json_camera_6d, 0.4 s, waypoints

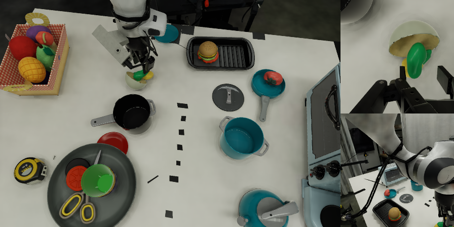R -98 -163 743, -1 42 91, -65 -69 32, 50. Camera 676, 0 -43 -90
{"arm": {"position": [-0.098, -0.163, 0.743], "rotation": [-0.760, 0.587, -0.279, -0.650, -0.691, 0.315], "gripper": 0.050}}

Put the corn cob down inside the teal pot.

{"arm": {"position": [-0.098, -0.141, 0.774], "rotation": [-0.795, 0.549, -0.256, -0.606, -0.718, 0.342], "gripper": 0.046}}
